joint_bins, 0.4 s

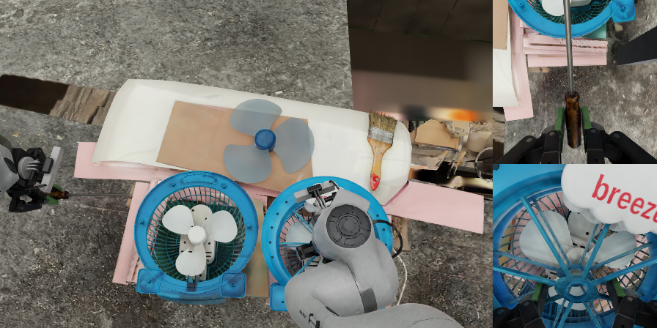R joints 7 -14 15 -163 -4 158 0, 376 -146 174, 17 -3 -98, 45 -88 11, 69. L joints 17 -15 12 -140 -14 117 128, 383 431 284, 0 -30 -95, -100 0 0, 19. Camera 78 -7 1261, 39 5 -92, 12 -99 0

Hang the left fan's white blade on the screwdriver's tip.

143 96 127 140 142 82 132 239 128 128 128 128 128 128 128 1
